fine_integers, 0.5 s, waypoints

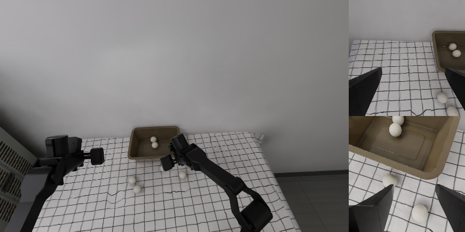R 395 -73 136, 51 26 -82, 38 -92 -6, 57. L 353 303 291, 75 2 -66, 2 -100 0, 86. Camera -43 -55 882, 70 -2 -71, -5 -100 -2
39494,-7345,13626,-27926,-5217,-8559,5715,35279,30266,29149,-28547,-337,-12938,8600

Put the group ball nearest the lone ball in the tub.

34697,-11006,7536,-28322,-6331,-8244,5954,35280,30267,29157,-28547,-347,-12943,8600
